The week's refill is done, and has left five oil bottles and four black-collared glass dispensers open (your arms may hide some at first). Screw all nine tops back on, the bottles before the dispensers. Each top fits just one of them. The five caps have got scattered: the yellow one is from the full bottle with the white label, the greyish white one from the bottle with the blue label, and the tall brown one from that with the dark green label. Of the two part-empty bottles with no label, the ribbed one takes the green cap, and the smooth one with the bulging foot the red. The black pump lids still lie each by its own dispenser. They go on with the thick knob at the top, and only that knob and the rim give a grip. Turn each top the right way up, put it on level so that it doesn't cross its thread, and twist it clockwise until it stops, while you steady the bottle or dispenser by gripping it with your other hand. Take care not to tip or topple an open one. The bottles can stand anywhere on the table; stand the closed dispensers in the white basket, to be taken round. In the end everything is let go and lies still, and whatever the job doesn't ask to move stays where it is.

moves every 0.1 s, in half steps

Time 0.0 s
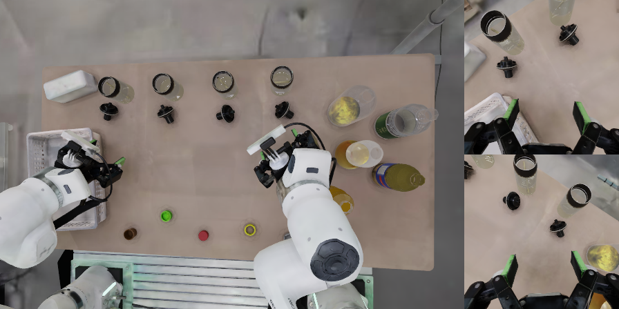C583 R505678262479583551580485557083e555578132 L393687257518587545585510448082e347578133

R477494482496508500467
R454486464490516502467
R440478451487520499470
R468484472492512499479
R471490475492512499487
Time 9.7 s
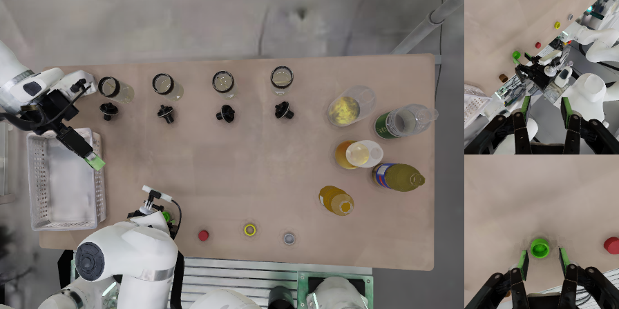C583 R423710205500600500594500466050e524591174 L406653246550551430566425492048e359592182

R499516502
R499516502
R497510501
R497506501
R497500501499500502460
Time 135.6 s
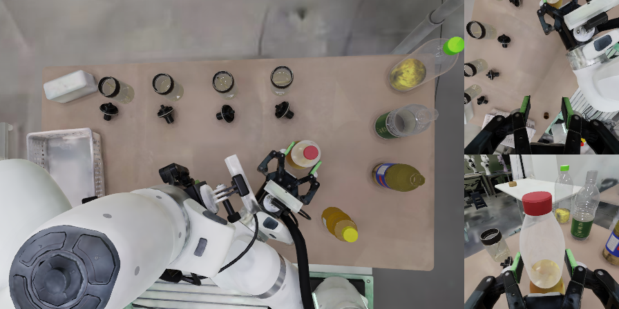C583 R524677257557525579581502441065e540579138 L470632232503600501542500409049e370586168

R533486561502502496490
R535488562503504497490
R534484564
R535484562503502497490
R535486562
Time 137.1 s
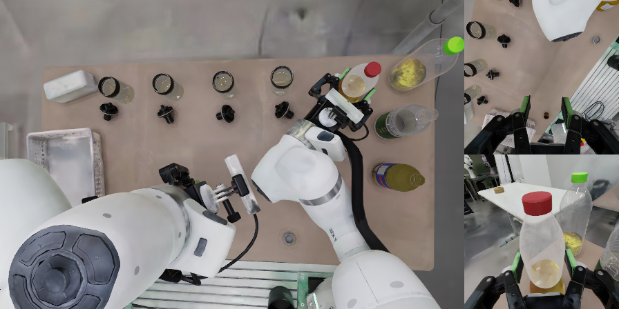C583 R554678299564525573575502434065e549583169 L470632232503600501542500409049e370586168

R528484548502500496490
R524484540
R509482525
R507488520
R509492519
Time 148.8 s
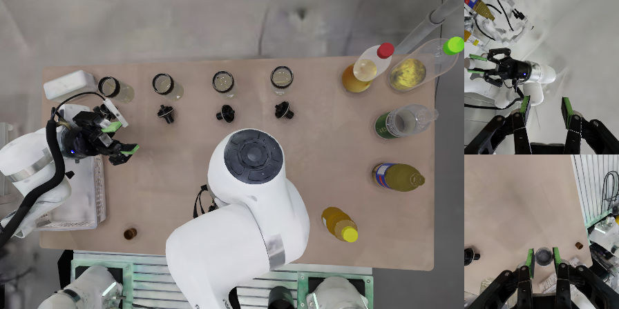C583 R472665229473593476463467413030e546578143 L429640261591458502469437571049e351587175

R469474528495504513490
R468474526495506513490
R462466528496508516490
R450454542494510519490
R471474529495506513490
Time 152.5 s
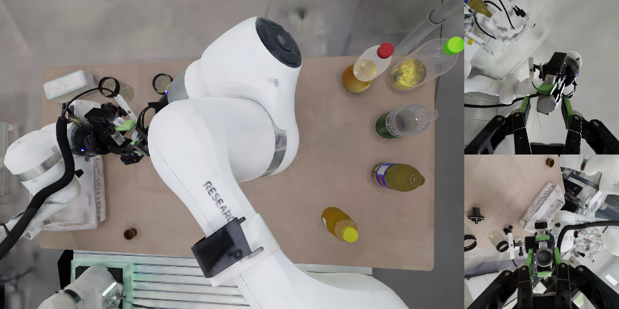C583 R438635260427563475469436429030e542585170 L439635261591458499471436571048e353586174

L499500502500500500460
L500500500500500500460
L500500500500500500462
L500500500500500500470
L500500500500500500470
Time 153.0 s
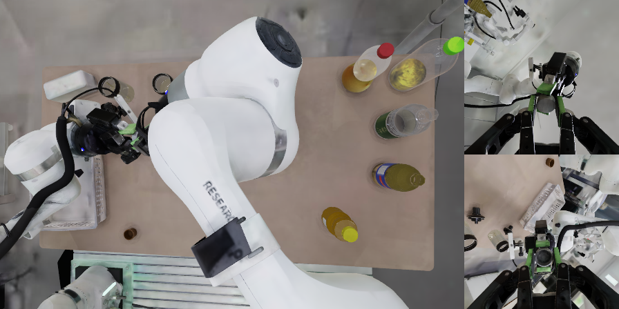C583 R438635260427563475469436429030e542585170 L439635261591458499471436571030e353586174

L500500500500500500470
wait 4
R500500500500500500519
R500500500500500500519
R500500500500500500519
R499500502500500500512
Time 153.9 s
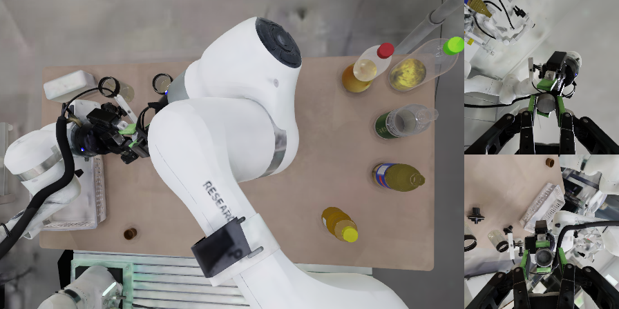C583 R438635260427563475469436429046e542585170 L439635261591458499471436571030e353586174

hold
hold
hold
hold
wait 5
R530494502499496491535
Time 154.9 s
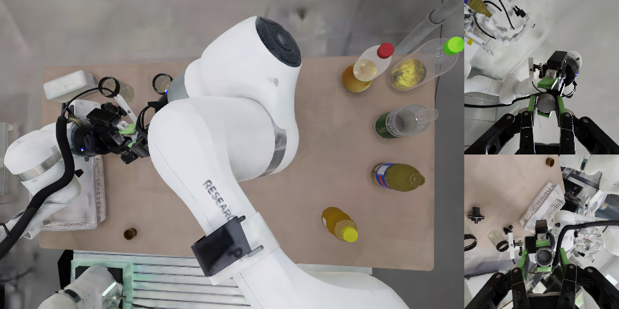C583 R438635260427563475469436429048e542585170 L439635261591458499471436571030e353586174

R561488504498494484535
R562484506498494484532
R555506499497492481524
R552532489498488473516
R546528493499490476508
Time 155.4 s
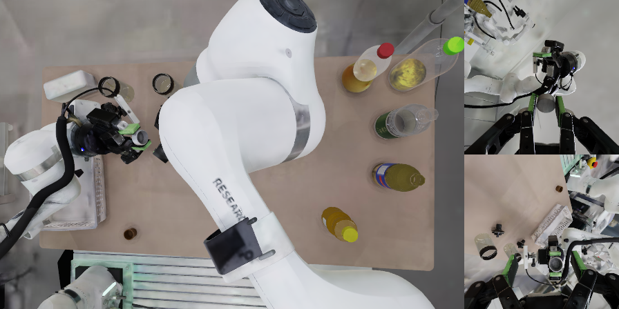C583 R453637259441574469464441428082e543585172 L439635261591458499471436571030e353586174

R548520494498490478500
R557526489498488473500
R549524492499492476500
R545522495498492478500
R554528490498488473500
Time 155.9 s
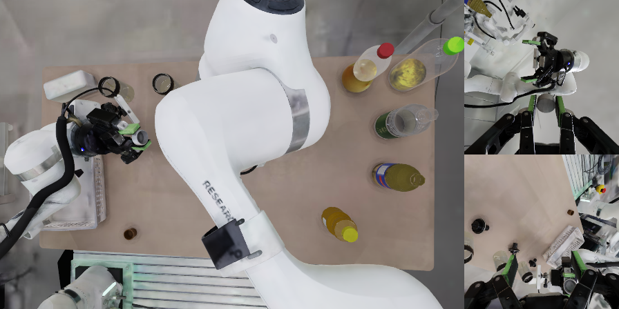C583 R467644257463585464458449425082e542587175 L439635261591458499471436571030e353586174

R549524492497490475500
R547522496498492478500
R557526489498490473500
R549524492498490478500
R544524494498490478500
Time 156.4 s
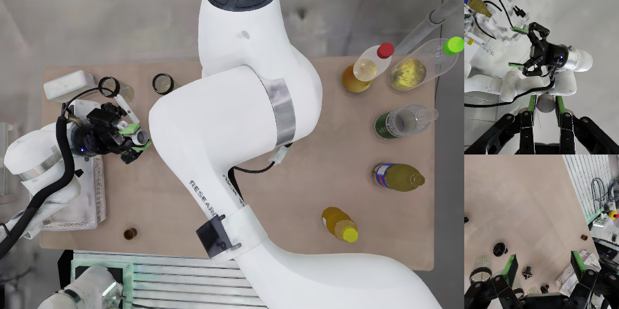C583 R480650255485590460454458422082e541588177 L439635261591458499471436571030e353586174

R556526491499488471500
R549522492499490476500
R546522493498490478500
R560526490498488473500
R549526492498490478500
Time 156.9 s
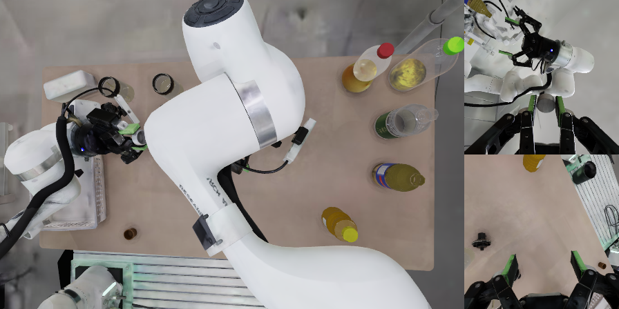C583 R494657253510590458454467418082e540589178 L439635261591458499471436571030e353586174

R542526492498490478500
R558526492498488473500
R549524492498490478500
R544526492498490478500
R560524492498490473500
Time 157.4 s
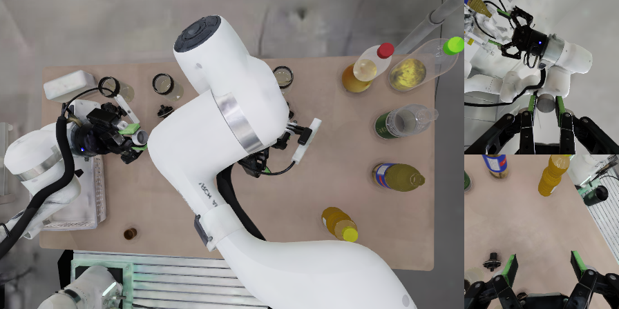C583 R505662251529586458454474415082e539589178 L439635261591458499471436571030e353586174

R550524490499490476500
R545526491498490478500e489496491
R558524492498488473500
R550522490498488478500
R547526491500490478500
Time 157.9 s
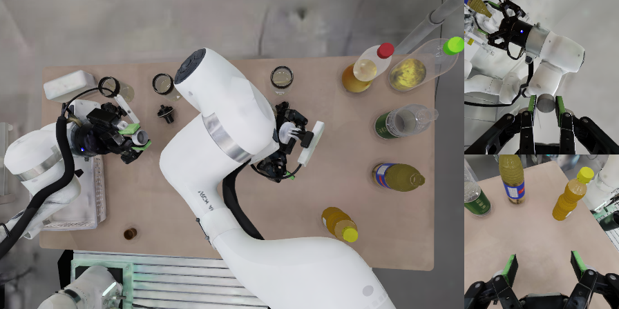C583 R518670249553575461458483411082e536589177 L439635261591458499471436571030e353586174

R560522490500490474500
R552522489498490478500
R547526491498490478500
R555522493498488473500
R550524490497490475500
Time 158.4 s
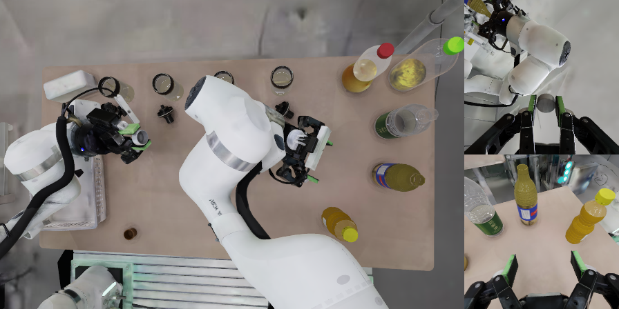C583 R533676247573559466464491407082e536589177 L439635261591458499471436571030e353586174

R547528491498490478500
R557522493500490474500
R550522490498490478500
R545528491498490478500
R546516493498490478500
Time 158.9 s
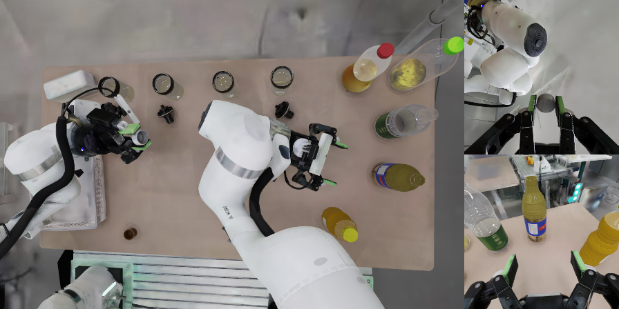C583 R545681245586542472471497404082e535590178 L439635261591458499471436571030e353586174

R550522490498490478500
R526518494500494489500
R520508498499496491500
R522506498500496489500
R526512494499496487500e487504499
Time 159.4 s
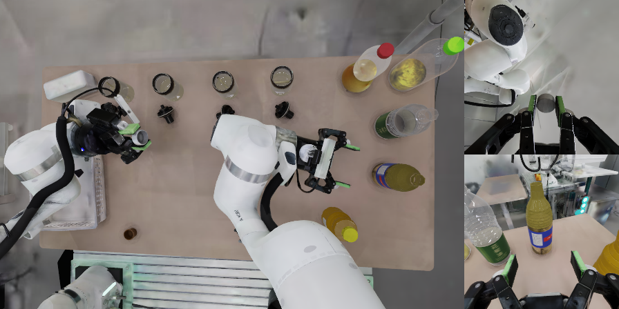C583 R553685244592531477476499403082e534591180 L439635261591458499471436571030e353586174

R519512495499496491500e486502496
R512504496499496493500
R514504497498496495500
R519506497500498494500
R517508496500498494500
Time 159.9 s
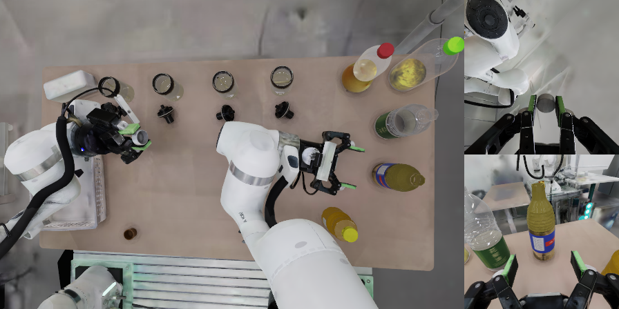C583 R556686244595525479479500402082e532592180 L439635261591458499471436571030e353586174

R512508496500498496500
R507504499
hold
hold
hold
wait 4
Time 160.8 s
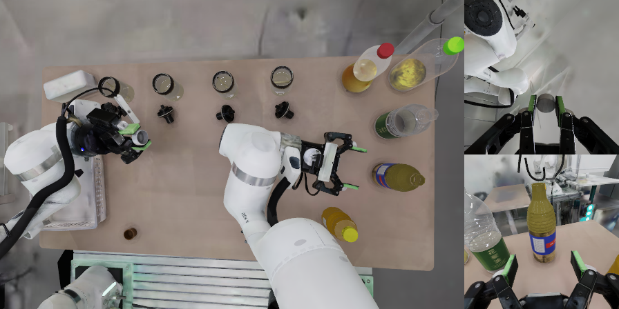C583 R558687243595523480479501402082e532592180 L439635261591458499471436571030e353586174

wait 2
R529506493
R558510485
R573512485500498500500
R561506489
R550502490
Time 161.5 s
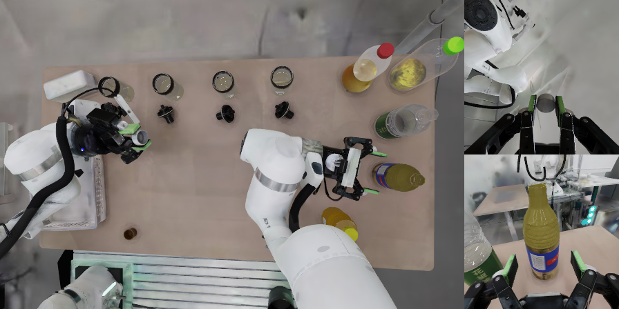C583 R571689240595523480480500402082e537589177 L439635261591458499471436571030e353586174

R550502490
R554502490
R538500492
R524498495
R509500499
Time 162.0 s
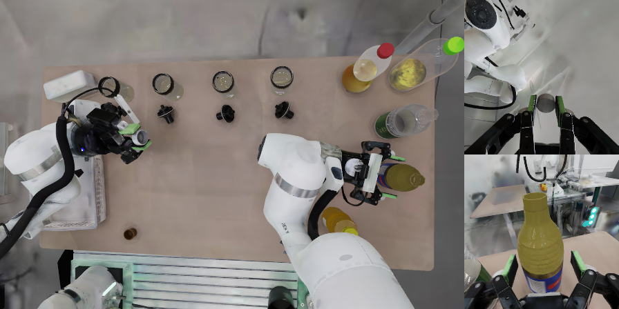C583 R581689238595523481480500402082e540587175 L439635261591458499471436571030e353586174

R504500502
R501500503500500500460
R501500503500500500460
R501500503500500500460
R501500503500500500460
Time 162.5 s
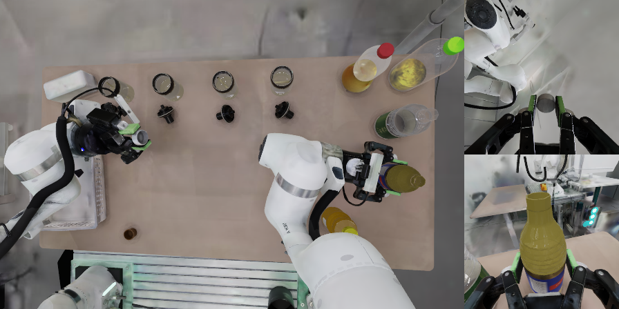C583 R581689238595523481480500402065e540587174 L439635261591458499471436571030e353586174

R500500500500500500460
R500500500500500500460
R500500500501500498460
hold
hold
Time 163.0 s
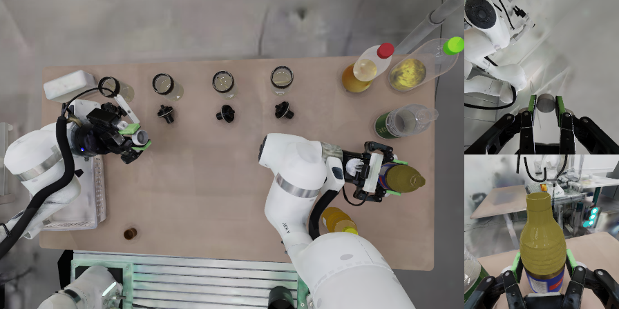C583 R581689238595523481480501402065e540587175 L439635261591458499471436571030e353586174

hold
hold
L488514497502500512490
L479528493502500520490
R495486502 L498522490505502530490
R490472502 L525512487505504535490
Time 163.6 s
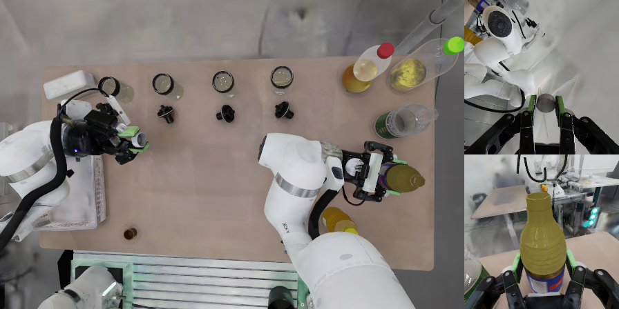C583 R581689239595523481480501402065e540587175 L437639260595469498479431570030e352585171

R465458507 L542508492506504537490
R442456508497498501490 L535508493507502535490
R448472506 L518508494503502523490
R451484503498492499490 L519506495502502520490
R448492504499484497490 L524508495505502524490
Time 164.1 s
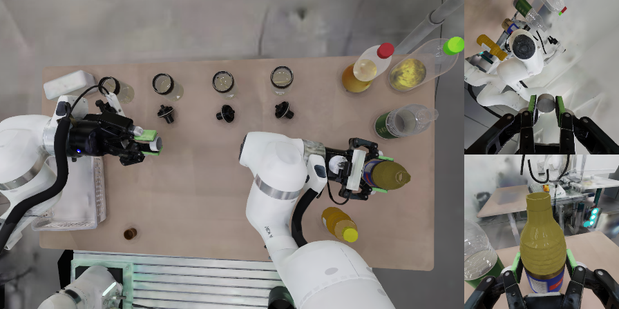C583 R571682241596524483483500402065e539586172 L444641258600495494500425566030e354582163

R439490507501482498490 L526506496504502526490
R436490502501480498490 L525502493503502525490
R443494507500478500490 L522510494504502528490
R443494507498478499490 L521508496505502524490
R438492502498478499490 L525504493505502524490
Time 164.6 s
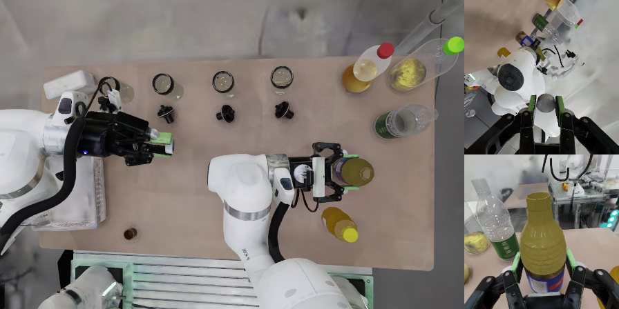C583 R552682243597523504504500400065e534586169 L452642257598520492521424562030e355580158

R439492507500478500490 L522510494504502528490
R440492508500478500490 L521508496503502525490
R441492501501478498490 L524502495503502525490
R440492508501476498490 L522512494504504528490
R441494506498476499490 L523506497504502526490
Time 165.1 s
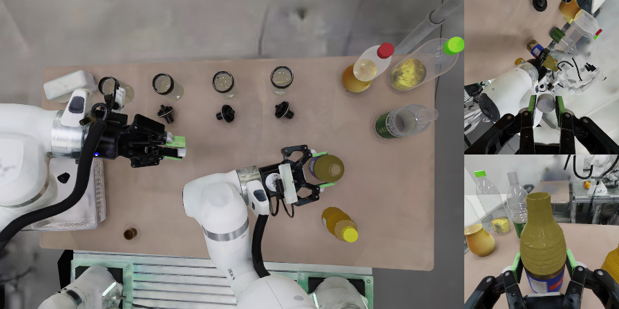C583 R536682245594523524525501403065e531586166 L457644255590543490540429558030e357580156

R442492504498478499490 L525504497505502524490
R440492510501478498490 L521512496506502526490
R440492508501478498490e484500482 L523508497504502526490
R438494504501478498490e482500482 L525504497503502525490
R438494509500476500490 L520510498504502528490
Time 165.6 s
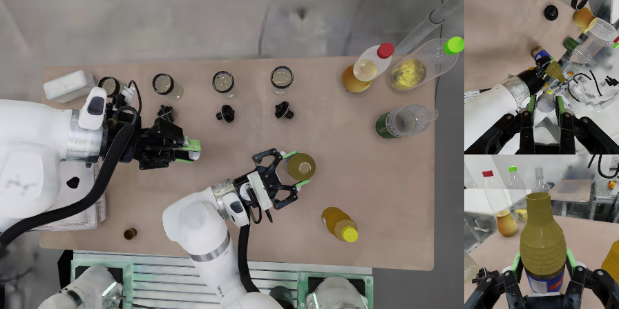C583 R520682247587523543544501410065e527586163 L463646254578562490556438554030e359580157

R444494509500478500490 L522506498505502524490
R443494507499478497490 L526506496505502524490
R436494508499476497490 L521510496504502526490
R437494506501478498490 L522506498504500526490
R439494507501480498490 L525504497504502526490
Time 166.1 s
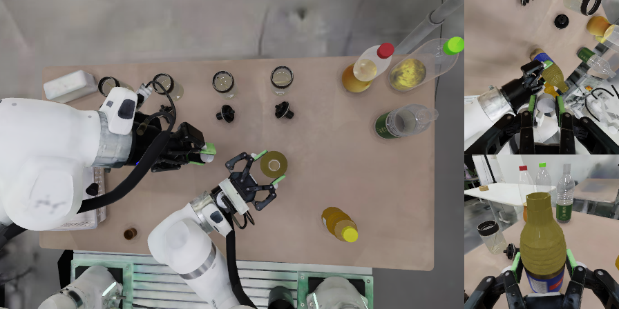C583 R505682249578523558560501420065e525586162 L469648253564576492569448551030e362582159

R436494512501476498490 L520508498504502528490
R438494509500478500490 L522506498503502523490
R446502506500480500490 L527504498506502526490
R447510508501480498490 L526508494505504535490
R465524505501488498490 L535506493505504539490
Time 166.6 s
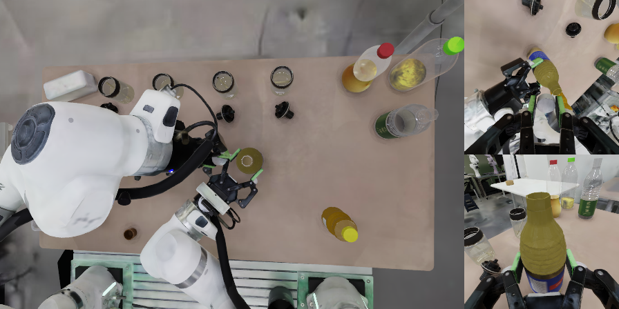C583 R489685251564524573575500434065e522587162 L475650251539592494583467545030e369586167

R489530500 L536506498506502537490
R502520501 L533506499508502538490
R500510500 L535504495508504538490
L536502496506504537490
L533504499506502537490
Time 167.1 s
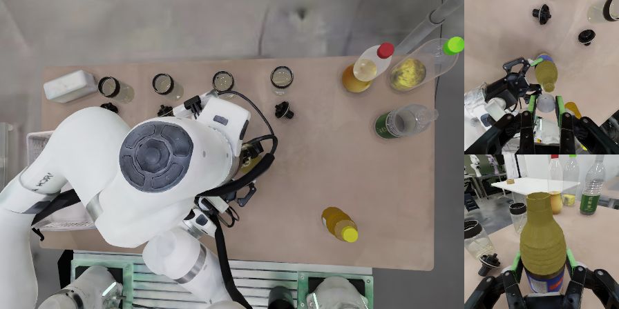C583 R489689251565523573575500434065e519589164 L484653249506600500591494541030e384597177

L519500501504500521490
L508506501501500507490
L491514507
L493520501
L504514495
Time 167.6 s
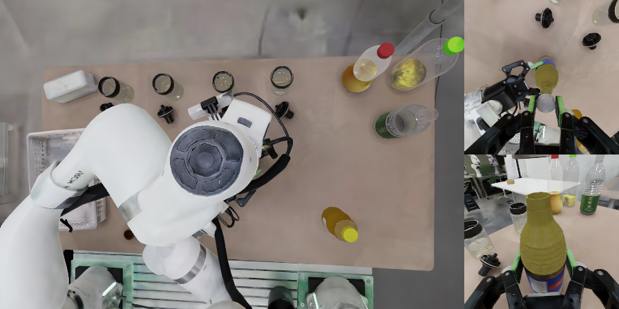C583 R489689251565523573575500434065e519589164 L486656250499600501592500540030e391604180

L502508496
L498506499
L498514499
L498514499
L499512497
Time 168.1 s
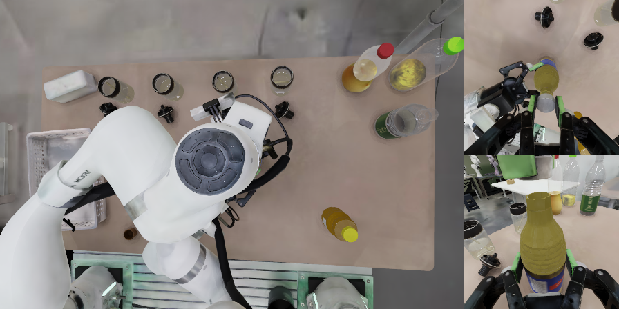C583 R488689251565523573575500434065e519589164 L486659250499600501592500540030e390603180

L501506498
hold
hold
hold
hold
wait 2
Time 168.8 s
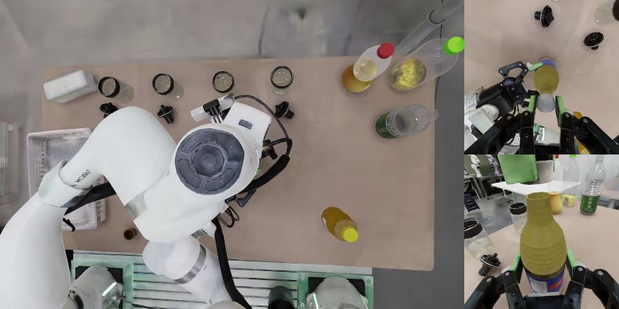C583 R488689251565523573575500434065e519589164 L486660250500600501591500540030e389603180

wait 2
L500506500
L500512500
L500510500
L500508500
L500508500
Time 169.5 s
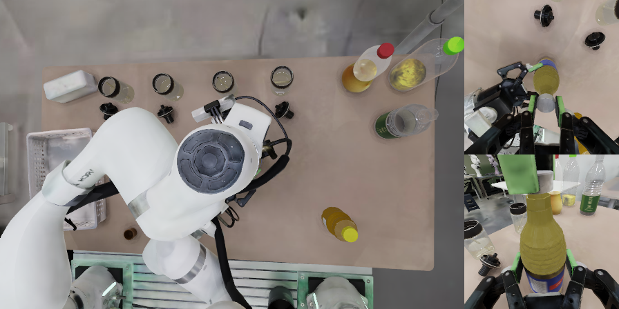C583 R488689251565523573575500434065e519589164 L486662250500600501591500540030e389602180

L501510498
L500512500
L500512500
L500510500
L500510500
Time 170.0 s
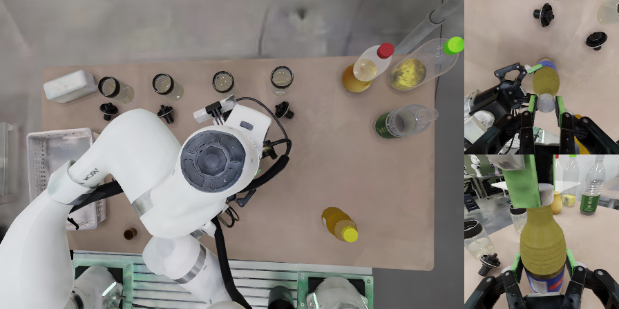C583 R488689251565523573575500434065e519589164 L486665250500600501591500540030e389602180

L500512500
L500514500
L501512498
L500500500
hold
hold
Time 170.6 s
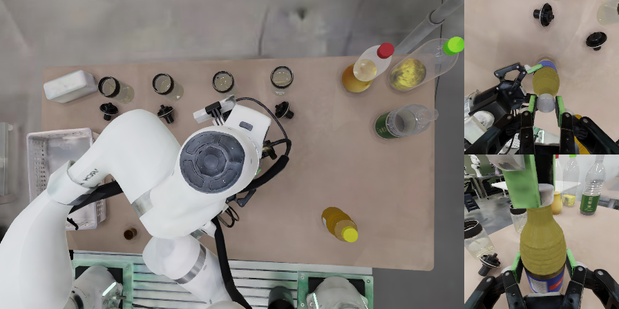C583 R488689251565523573575500434065e519589164 L486665250500600501591499541030e389602180

hold
hold
L500504500
hold
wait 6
L500530500500520500490
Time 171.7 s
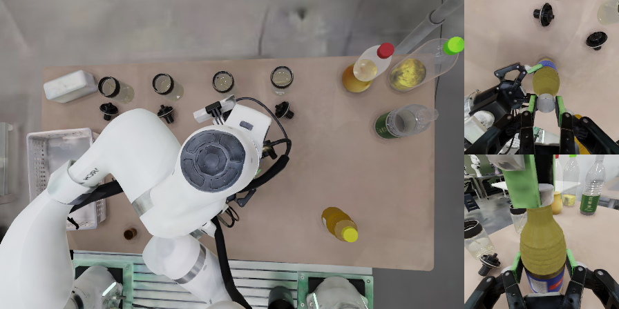C583 R489689251565523573575500434065e519589164 L486665250500600501592500538030e389602180

L500532500500540500490
L500500500500500500490
L500500500500500500490
L502498501500510500490
L502492501501506498490
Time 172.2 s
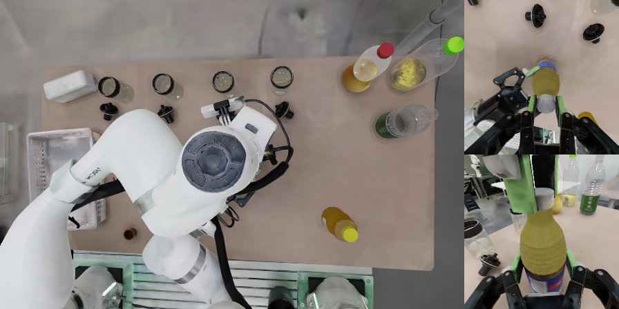C583 R488689251565523573575500434065e519589164 L486666250500600501596500527030e388602180

L500494500
L500494500
L500496500
L500494500
L500500500
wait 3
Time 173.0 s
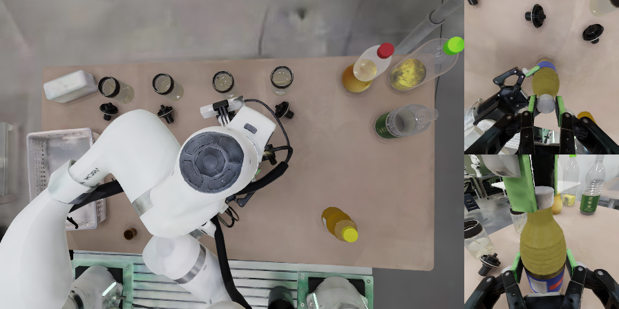C583 R488689251565523573575500434065e519589164 L486666250501600501596499527030e388602180

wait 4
L500524500
L502528501
L500528500500512500490
L500526500499524502490
L500522500499530502490
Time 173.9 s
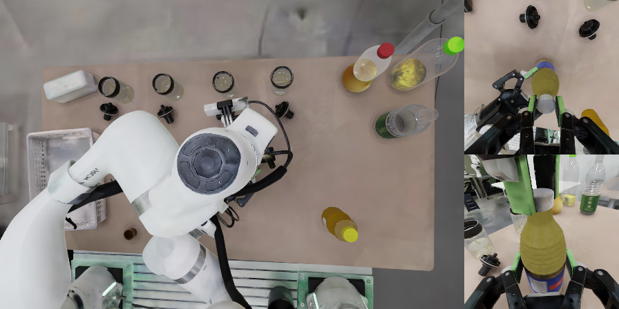C583 R488689251565523573575500434065e519589164 L486666250502600502598498519030e387601180

L500520500498530504490
L500518500498532504490
L500514500498536504490
L500512500499552502490
L498514499499566502490
